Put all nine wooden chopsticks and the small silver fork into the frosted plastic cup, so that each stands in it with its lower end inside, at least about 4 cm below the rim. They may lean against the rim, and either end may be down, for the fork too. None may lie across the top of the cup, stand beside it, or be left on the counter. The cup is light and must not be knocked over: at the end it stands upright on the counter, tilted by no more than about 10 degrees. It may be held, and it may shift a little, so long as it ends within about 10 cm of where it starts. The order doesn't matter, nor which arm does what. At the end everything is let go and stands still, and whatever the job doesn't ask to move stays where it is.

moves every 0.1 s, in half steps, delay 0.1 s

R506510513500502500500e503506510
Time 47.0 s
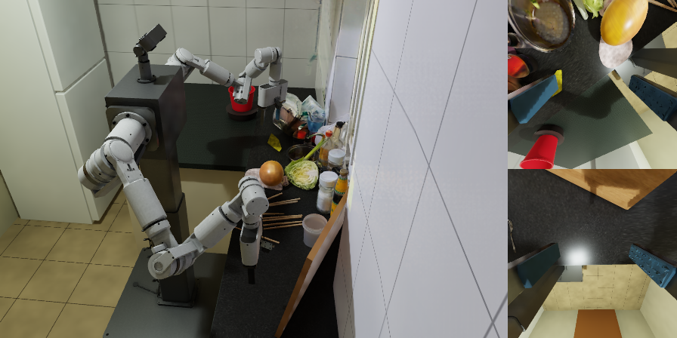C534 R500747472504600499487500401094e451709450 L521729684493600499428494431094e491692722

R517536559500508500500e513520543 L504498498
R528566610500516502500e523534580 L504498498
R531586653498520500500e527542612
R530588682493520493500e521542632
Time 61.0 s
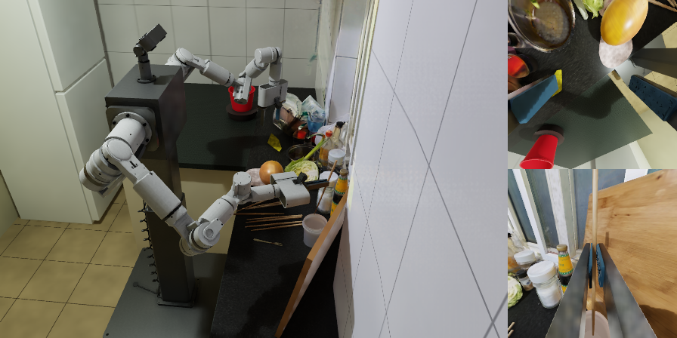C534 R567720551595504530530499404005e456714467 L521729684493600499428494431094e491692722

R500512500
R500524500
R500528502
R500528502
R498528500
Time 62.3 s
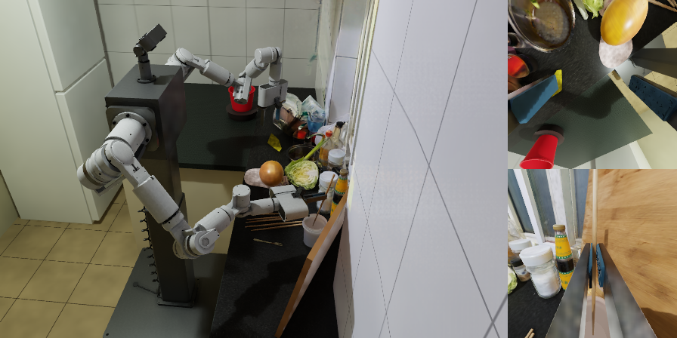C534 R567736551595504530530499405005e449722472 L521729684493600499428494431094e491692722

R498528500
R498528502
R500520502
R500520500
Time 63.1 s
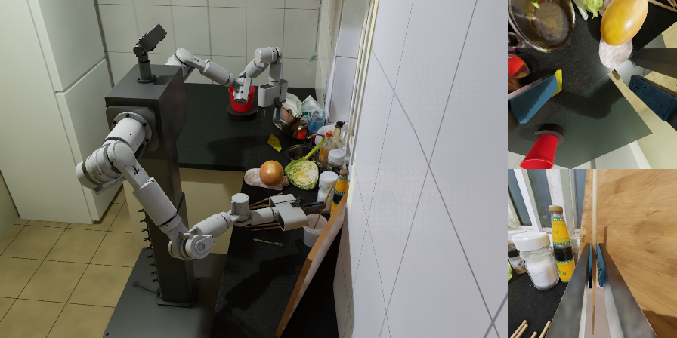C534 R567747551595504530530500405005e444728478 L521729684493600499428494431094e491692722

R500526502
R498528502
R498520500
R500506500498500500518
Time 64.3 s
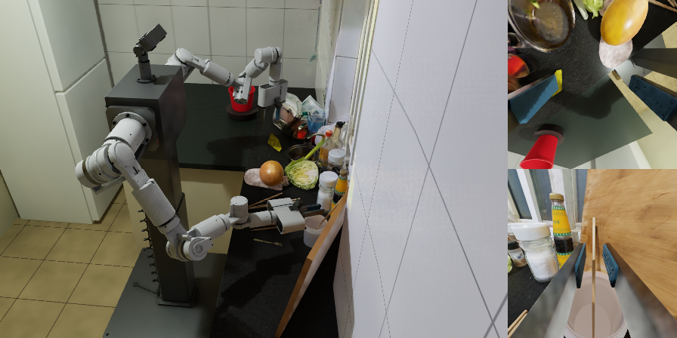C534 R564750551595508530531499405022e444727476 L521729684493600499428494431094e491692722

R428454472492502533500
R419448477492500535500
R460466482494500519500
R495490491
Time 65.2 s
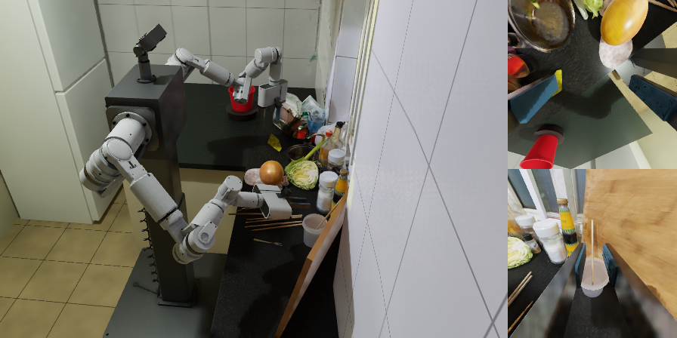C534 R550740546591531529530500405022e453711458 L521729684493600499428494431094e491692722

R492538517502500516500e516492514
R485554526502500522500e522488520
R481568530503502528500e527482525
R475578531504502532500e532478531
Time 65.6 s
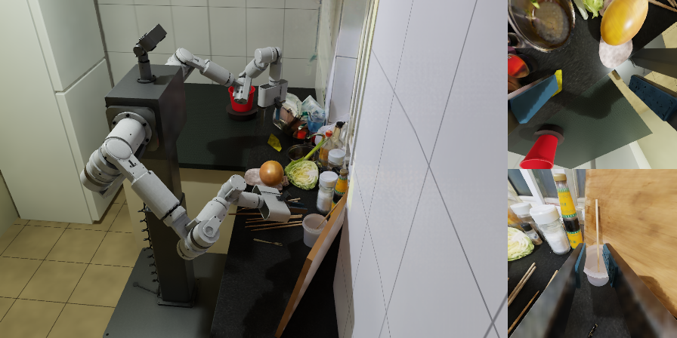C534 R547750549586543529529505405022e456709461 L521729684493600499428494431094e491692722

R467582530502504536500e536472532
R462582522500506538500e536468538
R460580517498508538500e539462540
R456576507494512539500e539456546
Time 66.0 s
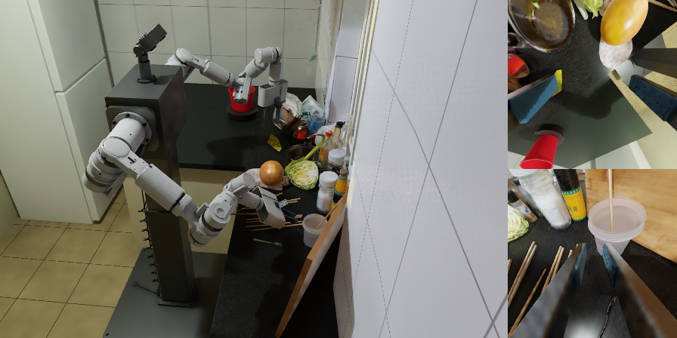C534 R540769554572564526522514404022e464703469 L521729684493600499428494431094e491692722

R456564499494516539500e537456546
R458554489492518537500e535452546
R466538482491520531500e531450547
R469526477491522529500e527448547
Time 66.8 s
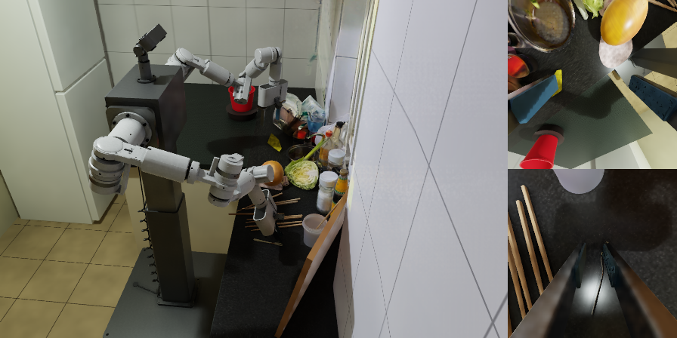C534 R526786547538592500485506401022e476682488 L521729684493600499428494431094e491692722

R496486482493518511500e510462531
R499486488497516508500e507470525
R501488494498512504500e504478518
R502492496498506502500e501490510
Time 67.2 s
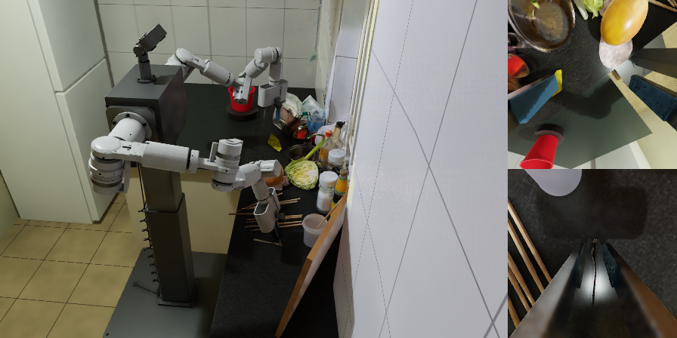C534 R525783543531595492471501404022e478675494 L521729684493600499428494431094e491692722

Re500496504
hold
hold
hold
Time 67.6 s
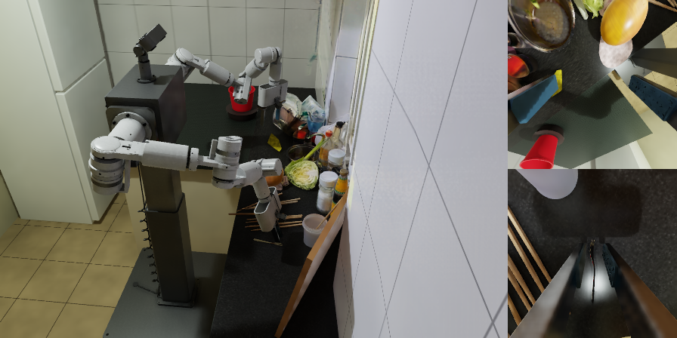C534 R525782543530595490469500405022e478674495 L521729684493600499428494431094e491692722

hold
R500502502
R498504502
R498504500
R498504500
R498504502
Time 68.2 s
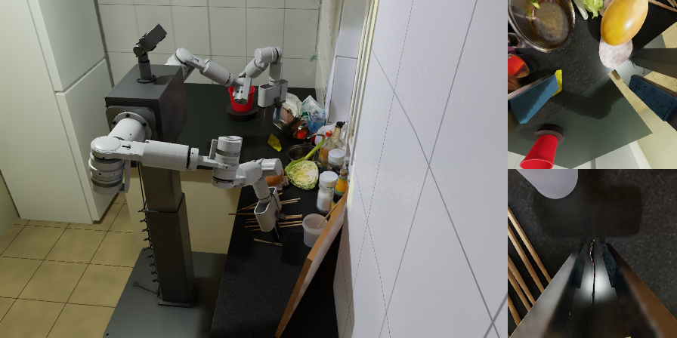C534 R525783543530595490469500405022e478674495 L521729684493600499428494431094e491692722

R498506502
R500506500e498516496
R500506500e497518494
R498504502
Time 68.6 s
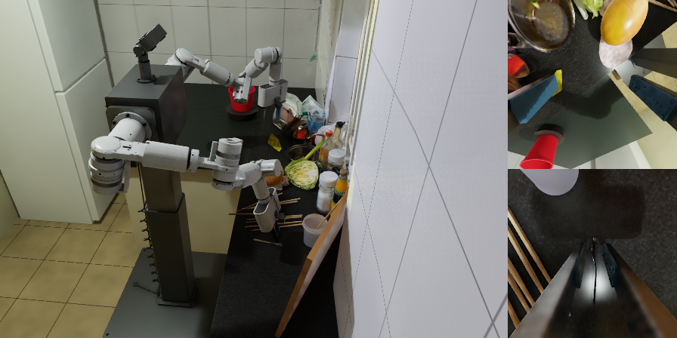C534 R525784543530595490469500405022e478676495 L521729684493600499428494431094e491692722

R498504502
R498504502
R498506500
R500506500
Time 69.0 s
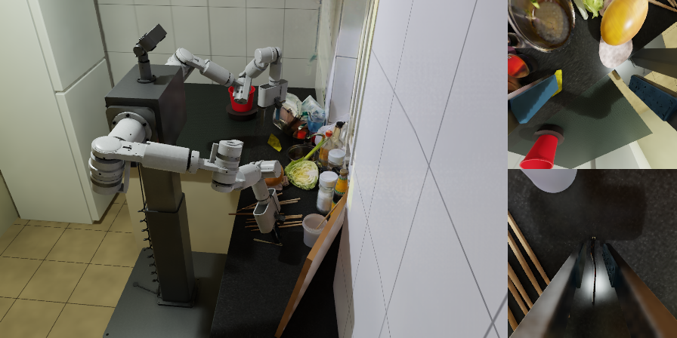C534 R524785543529595490469500405022e478677495 L521729684493600499428494431094e491692722

R500504500
R498504500
R498506502e496518496
R498506502e496520496
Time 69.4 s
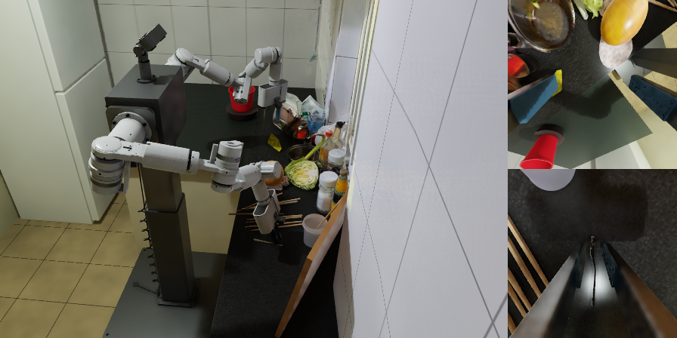C534 R524786543530595490469500405022e478678495 L521729684493600499428494431094e491692722

R498506500
R500504500
R500504502
R498506502
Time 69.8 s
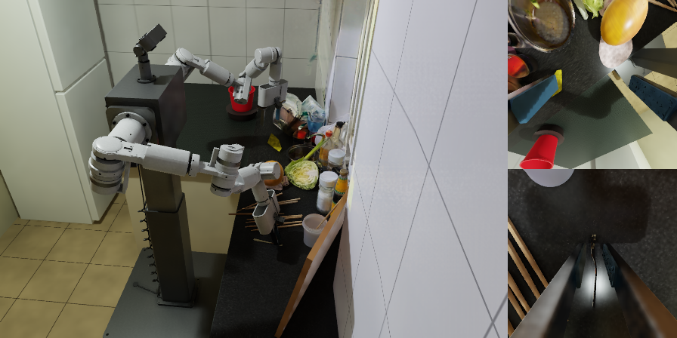C534 R524787543529595490469500405022e477680495 L521729684493600499428494431094e491692722

R498506500
R498504502
R498504502
Re496514496
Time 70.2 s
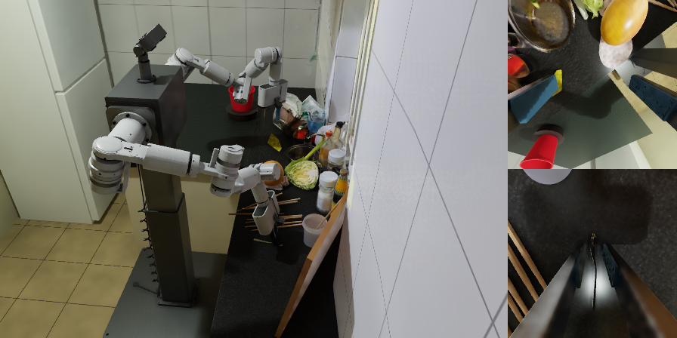C534 R524788544529595490469500405022e477681495 L521729684493600499428494431094e491692722

R500504500e496516496
R500506498
R500504500
R500504500
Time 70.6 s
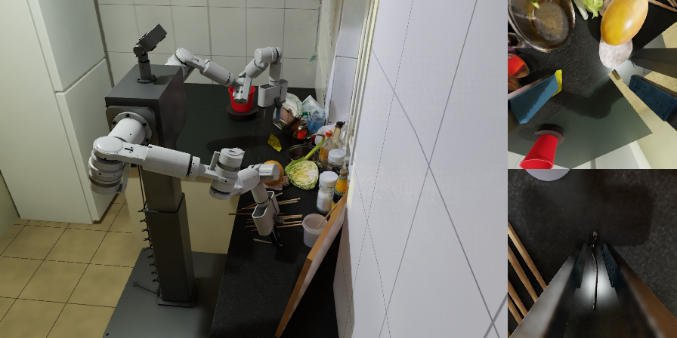C534 R523788544530595490469500405022e476683495 L521729684493600499428494431094e491692722

R500506500
R500506500
R500504500
R500504500
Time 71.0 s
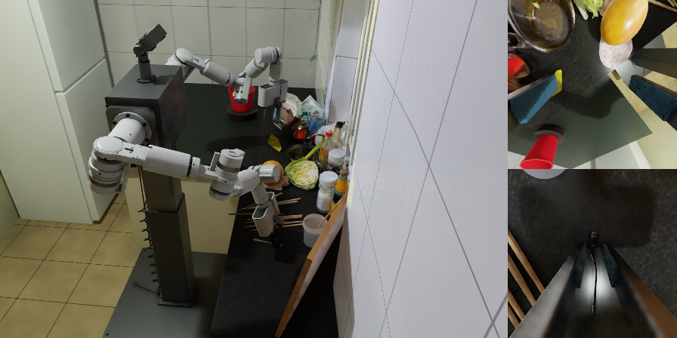C534 R524789544529595490469500405022e476684495 L521729684493600499428494431094e491692722

R500506500
R500506500e496516498
R500504500e496518498
R500506500
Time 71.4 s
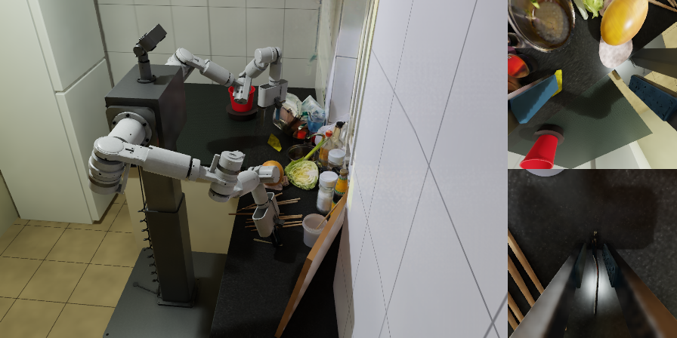C534 R524790544530595490469500405022e476685495 L521729684493600499428494431094e491692722

R500506500
R500500500
R500500500
R498500498
hold
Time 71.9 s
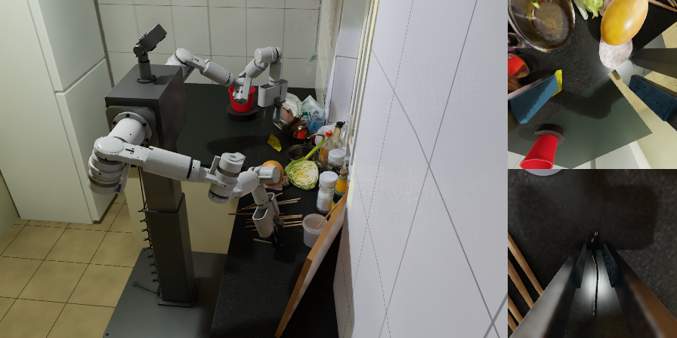C534 R524791544530595490469500405022e475686494 L521729684493600499428494431094e491692722

hold
R500500500500500500478
R500500500500500500478
R500500500500500500489
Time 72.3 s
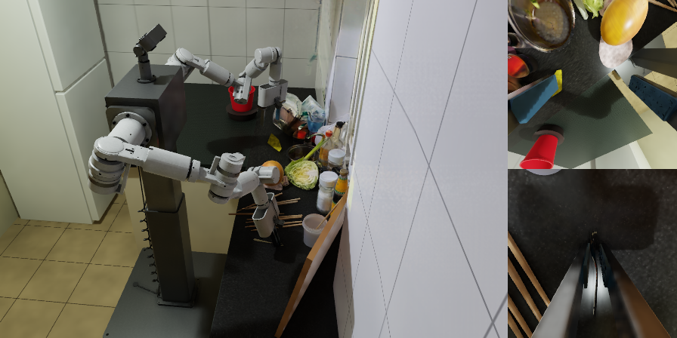C534 R524791544530595491469500405010e475686494 L521729684493600499428494431094e491692722

R500500500500500500493
R500500500500500500493
R500500500500500500493
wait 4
R506464501497494492493
R512428503496490486493
R522428500494484479494
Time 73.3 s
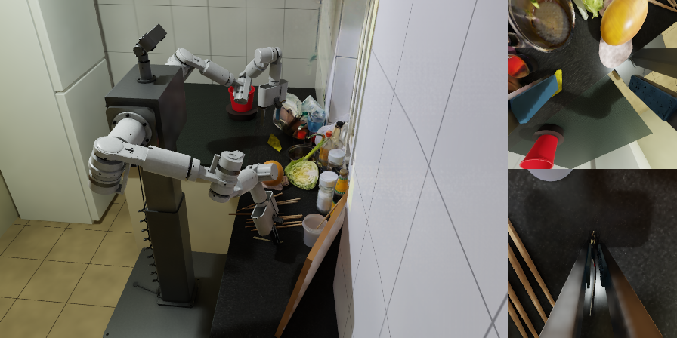C534 R524786544533594490472500404008e476684493 L521729684493600499428494431094e491692722

R527438503493478473494
R532442502495478470494
R535444504497480470494
R537446504497478470494
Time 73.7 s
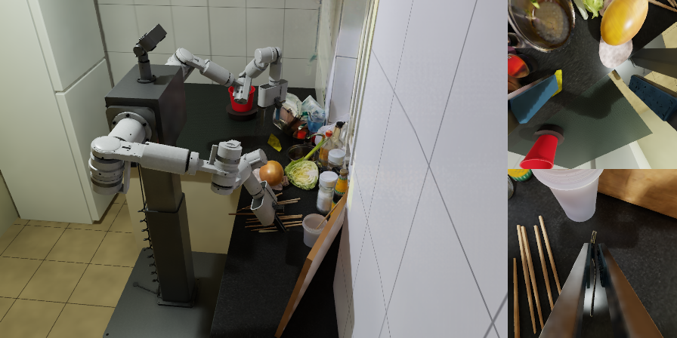C534 R530772545552585493487500401008e478675490 L521729684493600499428494431094e491692722

R539446506497478470494
R541448505499480470494
R541450505501480472494
R543452505503478472494
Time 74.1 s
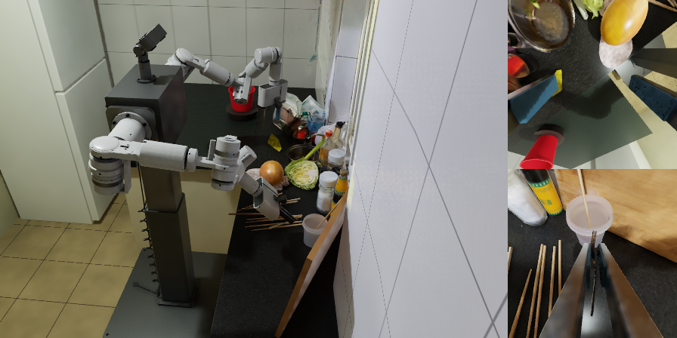C534 R538761547570571502503500400008e478669486 L521729684493600499428494431094e491692722

R545450507503478470494
R545452507505480471494
R545454507505478471494
R547456505507478471494
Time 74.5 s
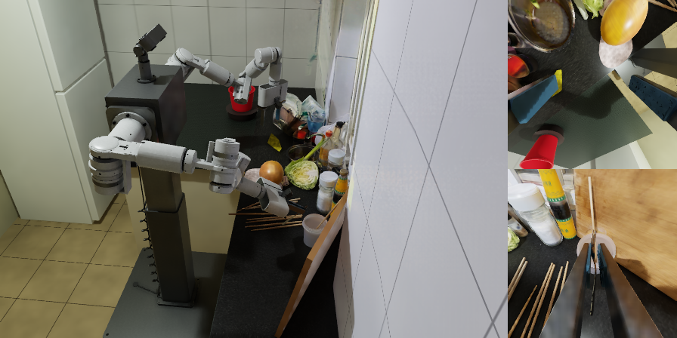C534 R548750549583553517520500402008e478668479 L521729684493600499428494431094e491692722

R547454507509478471494
R547456507509478471494
R547458507509480471494
R547458509509480473494
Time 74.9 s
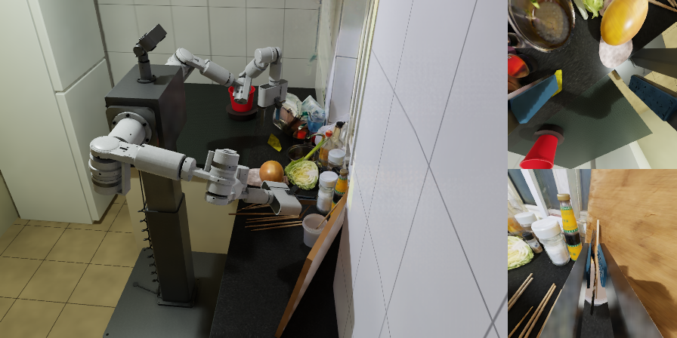C534 R558740550588533534536500407008e475671471 L521729684493600499428494431094e491692722

R547458509511478473494
R527476503506486483494
R504498498
hold
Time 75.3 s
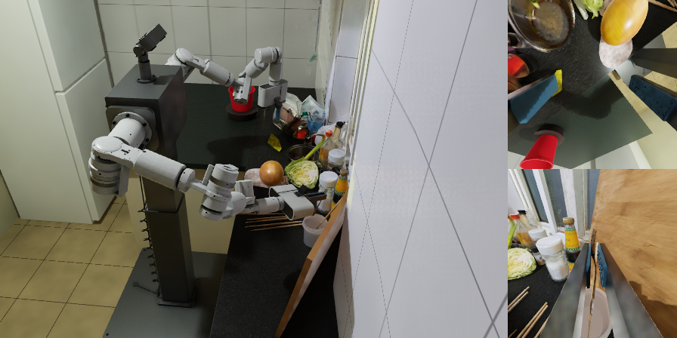C534 R566734551587518545546499411008e473678465 L521729684493600499428494431094e491692722

hold
hold
R496510498504500496494
R489520495507500489494
R487528493507500487494
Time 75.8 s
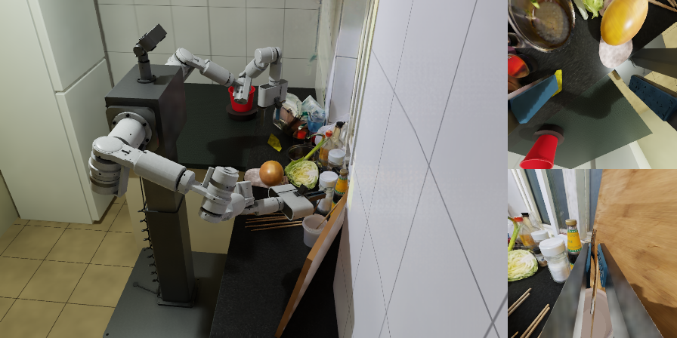C534 R565735551587514547547500412008e472681465 L521729684493600499428494431094e491692722

R489526493505500489494
R494522499
R498526500
R500528498
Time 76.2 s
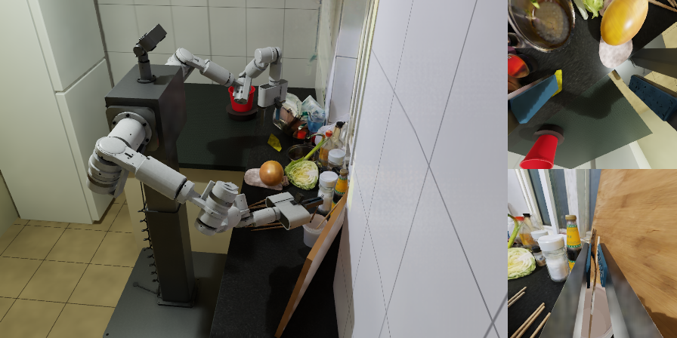C534 R563741550588508547547499412008e469691465 L521729684493600499428494431094e491692722

R500528500
R500528500
R498528502
R498528502
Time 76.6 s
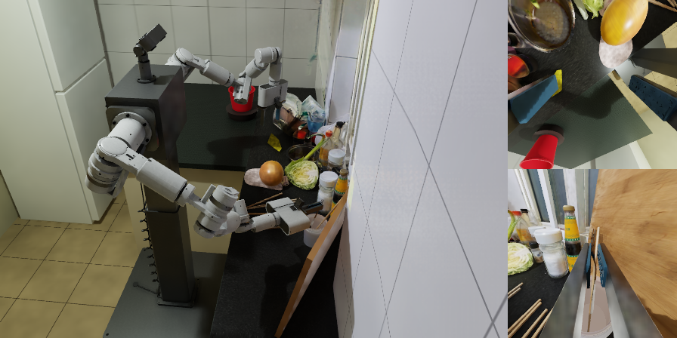C534 R563746550588507546547499412008e467695467 L521729684493600499428494431094e491692722

R500522500
R500522500
R500526500
R498528502
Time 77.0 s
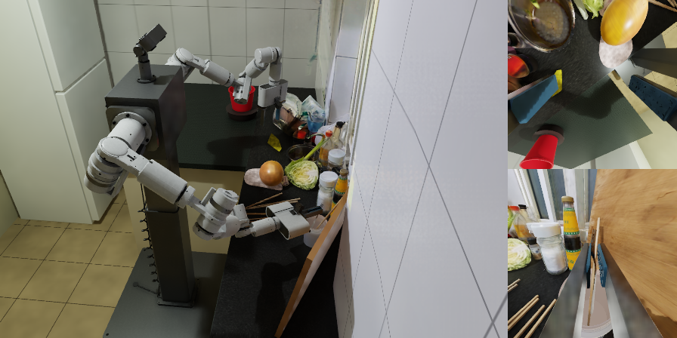C534 R563752550588507546547499411008e466699469 L521729684493600499428494431094e491692722

R498530502
R498528502
R498528500
R498528500
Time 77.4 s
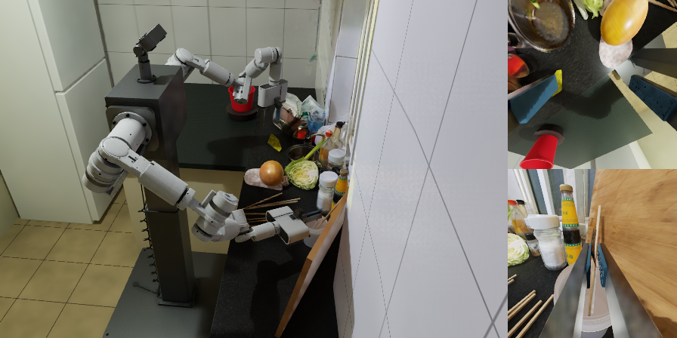C534 R563757550588507546546500411008e465703472 L521729684493600499428494431094e491692722

R498522502
R500510502500500500518
R500502500500500500518
R500500500500500500511
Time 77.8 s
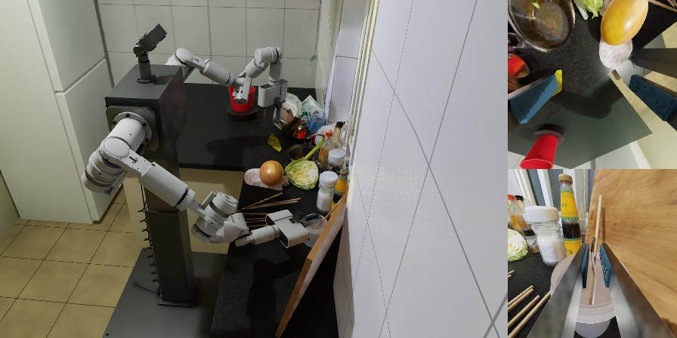C534 R563761550588507546546499411019e464706474 L521729684493600499428494431094e491692722

hold
hold
hold
R468476483494500515500
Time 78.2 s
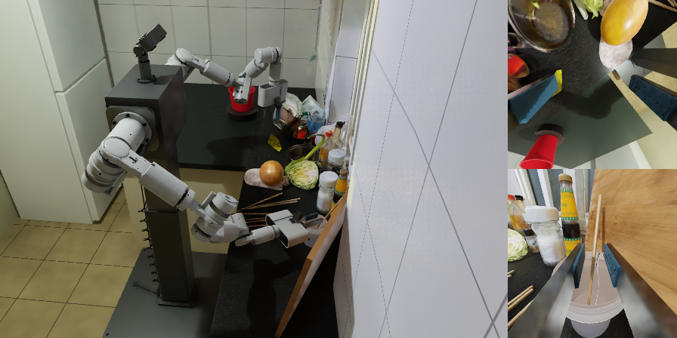C534 R563761550588507546546499411024e464703472 L521729684493600499428494431094e491692722

R436452467485500530500
R427440458486500534495
R434436453483502530495
R431438455483502532500
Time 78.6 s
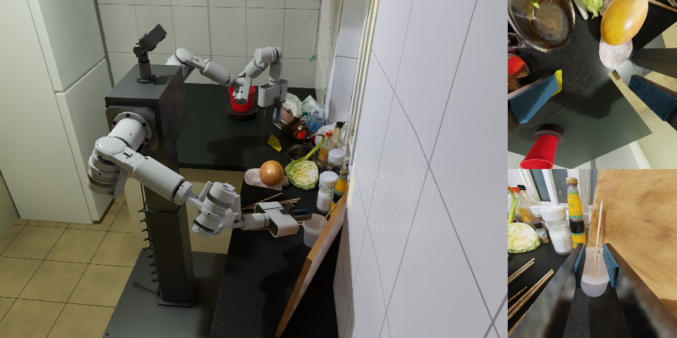C534 R550752544584529545547500412022e468684459 L521729684493600499428494431094e491692722

R431434461485500532500
R461462474490502517500
R499486490
hold
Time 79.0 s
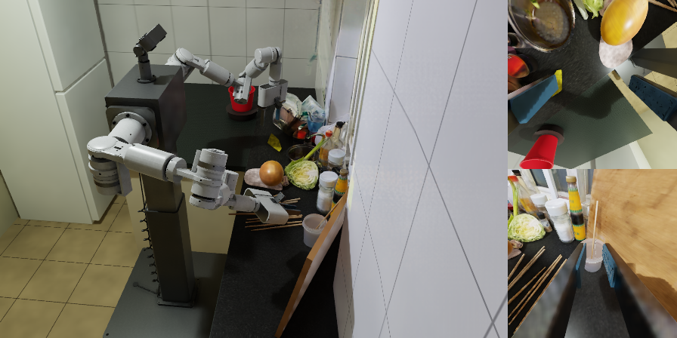C534 R540742538579547540546500411021e469659454 L521729684493600499428494431094e491692722

hold
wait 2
R507498507e502506504
R525496529502502496500e511524523
R547496557501508492500e524548550
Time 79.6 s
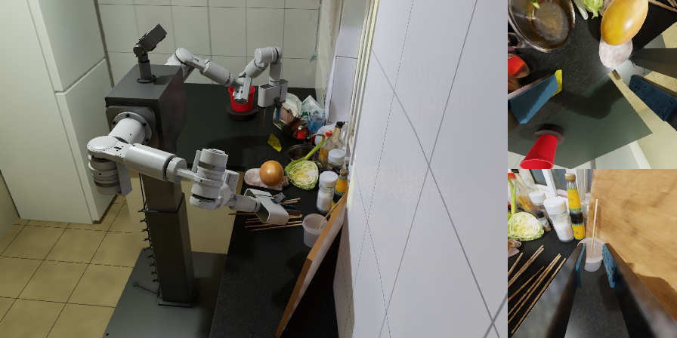C534 R541742539579547540545499411021e470661456 L521729684493600499428494431094e491692722

R558498582501514490500e529572577
R557506596503520494500e525588596
R543526598502526504500e515598613
R519548595502530516500e500604627
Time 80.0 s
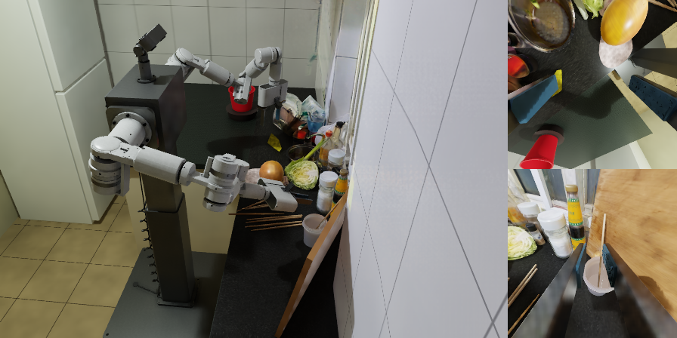C534 R553743555586542530534497406021e474676472 L521729684493600499428494431094e491692722

R488574592501532528500e483604637
R449606582498532540500e467596641
R406626579498530555500e453584638
R370628577497522561500e444566627
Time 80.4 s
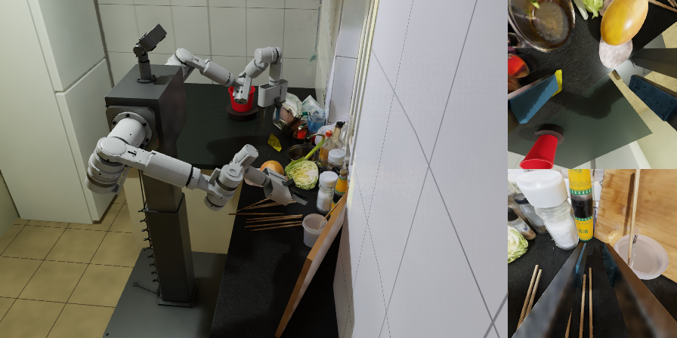C534 R549761573578562508510500401021e471697500 L521729684493600499428494431094e491692722

R347616572497514561500e444548607
R348592563498508557500e448532588
R373564549499504546500e459520565
R419534531501502526500e476510537
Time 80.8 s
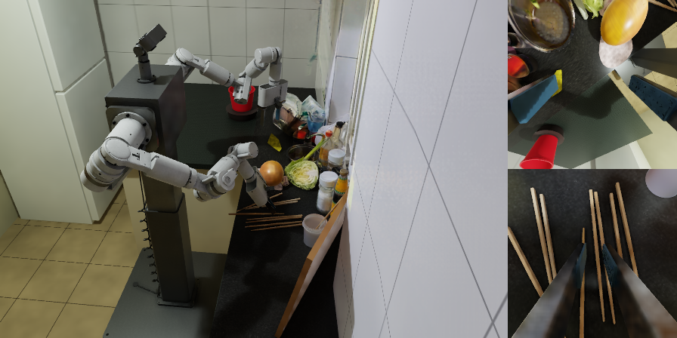C534 R519784586546589499500499400021e460707522 L521729684493600499428494431094e491692722

R469512514501500510500e491504513
R494502503
hold
hold
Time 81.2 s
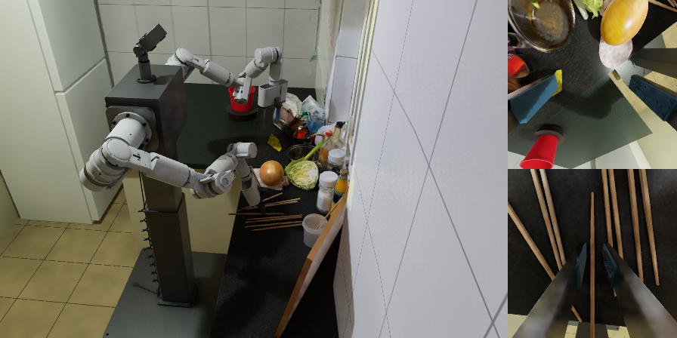C534 R511787589538593500500500400021e457708526 L521729684493600499428494431094e491692722

hold
R500502500
R498502502
R496502502
R496504500
R496502500
R496502500
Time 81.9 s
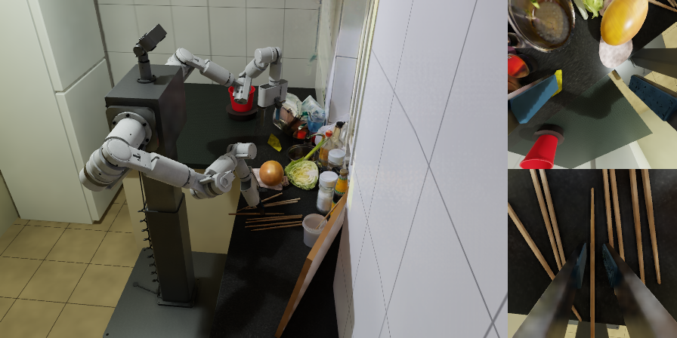C534 R510787589537593500500500400021e457708526 L521729684493600499428494431094e491692722

R496504502
R496504502
R496504500
R496504500
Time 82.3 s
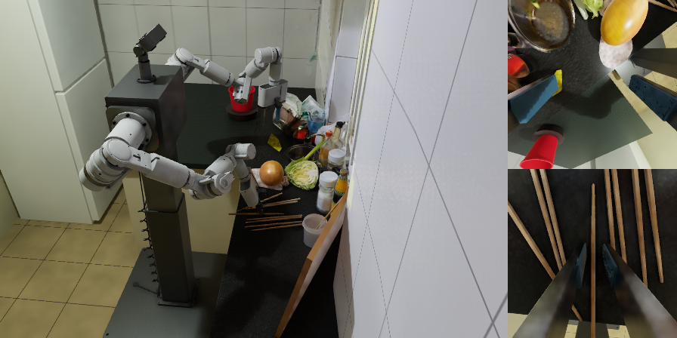C534 R510788590537593500500500400021e456709526 L521729684493600499428494431094e491692722

Re488512503
R500502500e488510503
R498504500
R500506500
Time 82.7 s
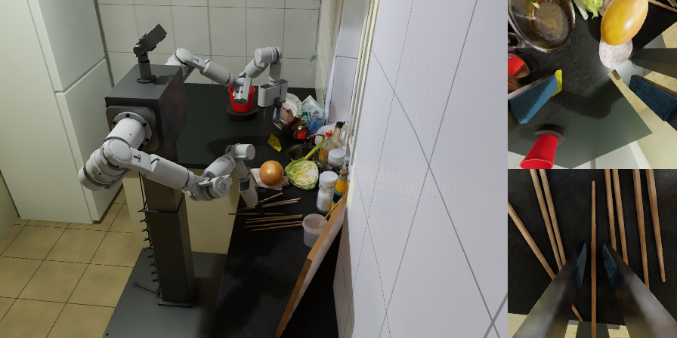C534 R509789590537593500500500400021e455711527 L521729684493600499428494431094e491692722

R500506500
R500506500
R500506500
R498504502
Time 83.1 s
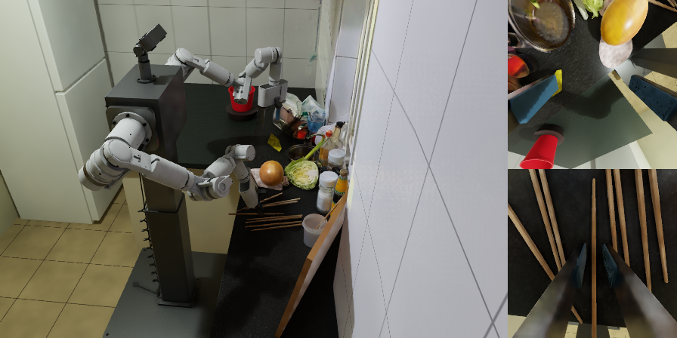C534 R509789590537593500500500400021e454711527 L521729684493600499428494431094e491692722

R500504500
R500506500
R500506500
R500506500
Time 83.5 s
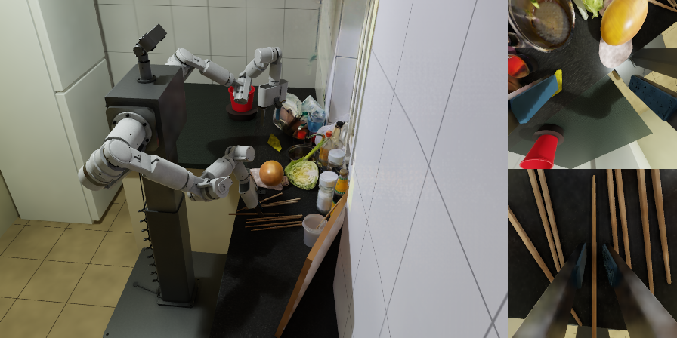C534 R509790590537593500500500400021e454712527 L521729684493600499428494431094e491692722

R500500500
R500500500
hold
hold
R500502500500500500480
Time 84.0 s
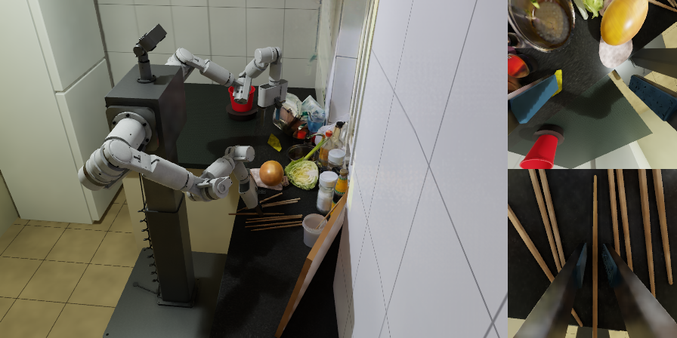C534 R509790590538593500500500400020e454712527 L521729684493600499428494431094e491692722

R500500500500500500480
R500500500500500500491
hold
hold
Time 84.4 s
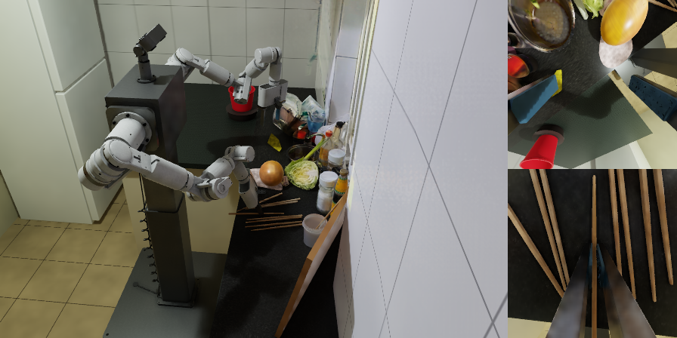C534 R509790590538593500500500400004e454712526 L521729684493600499428494431094e491692722

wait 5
R511460493501498492497
R523420485500496482497
R536416478501494472497
R543424471502492466497
R548432462500492466497
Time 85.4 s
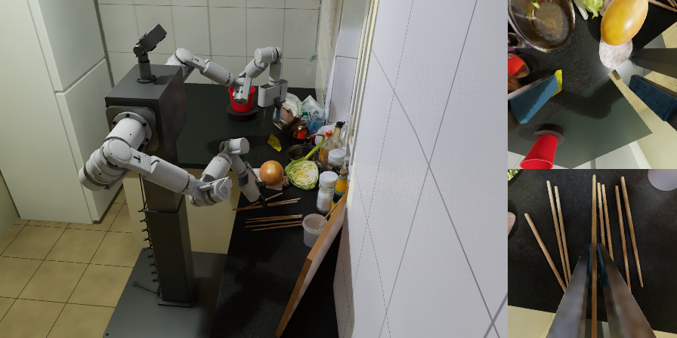C534 R514776587551586503504501400004e457712519 L521729684493600499428494431094e491692722

R550432464502492466497
R552436462502492466497
R554436460502492464497
R556438460504494465497
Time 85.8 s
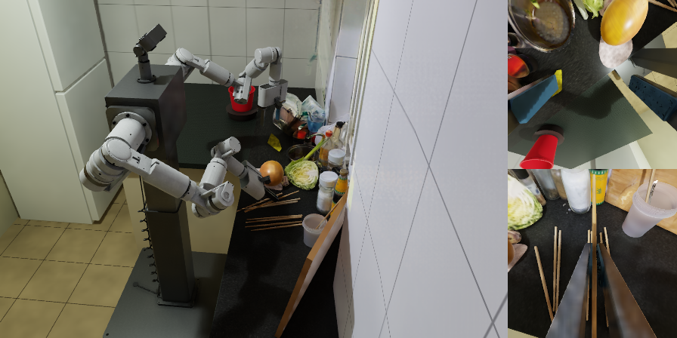C534 R525761579572569508510500401004e461712506 L521729684493600499428494431094e491692722

R558438459504492465497
R556440460504492465497
R556442458506492465497
R556442458506492465497
